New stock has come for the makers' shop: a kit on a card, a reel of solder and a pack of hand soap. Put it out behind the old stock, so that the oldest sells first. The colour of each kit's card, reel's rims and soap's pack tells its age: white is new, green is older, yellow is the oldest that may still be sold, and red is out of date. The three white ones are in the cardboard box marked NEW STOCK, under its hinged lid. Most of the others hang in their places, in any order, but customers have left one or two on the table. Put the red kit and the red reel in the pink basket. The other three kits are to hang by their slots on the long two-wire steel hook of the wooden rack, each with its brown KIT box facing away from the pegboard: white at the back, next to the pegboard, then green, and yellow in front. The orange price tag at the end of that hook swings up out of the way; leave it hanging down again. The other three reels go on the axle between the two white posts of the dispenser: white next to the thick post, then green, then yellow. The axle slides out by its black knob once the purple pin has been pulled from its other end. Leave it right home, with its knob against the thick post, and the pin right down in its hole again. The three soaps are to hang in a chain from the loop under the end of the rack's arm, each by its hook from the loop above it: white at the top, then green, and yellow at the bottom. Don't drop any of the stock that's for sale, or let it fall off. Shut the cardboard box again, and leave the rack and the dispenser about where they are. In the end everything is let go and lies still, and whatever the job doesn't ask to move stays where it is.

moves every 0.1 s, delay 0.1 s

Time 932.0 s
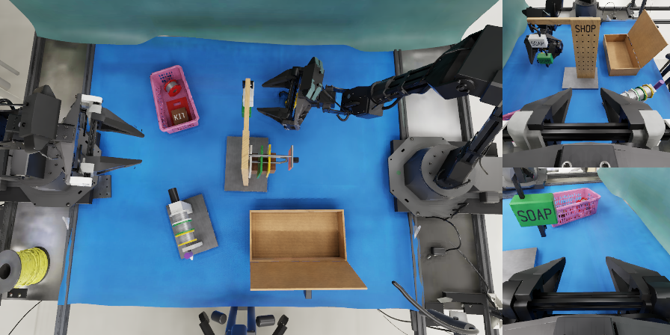C579 R504677331409532525525497597060 L448630282590544496496499400042

R486515533497512485500
R487511525496511485500
R488508520495511485500
R493504513494510485500
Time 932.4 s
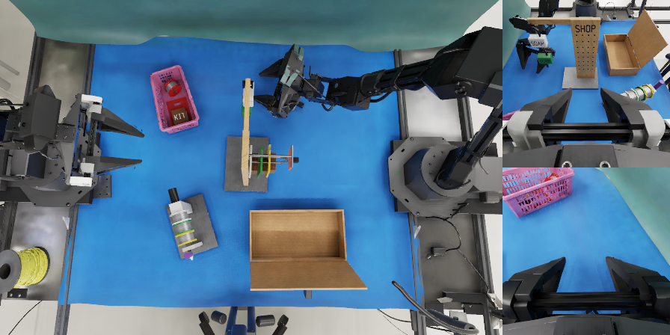C579 R502684340422552535537494593060 L448630282590544496496499400042

R496500509494510485500
R502494505494509485500
R504489503494507485500
R507486503494506485500
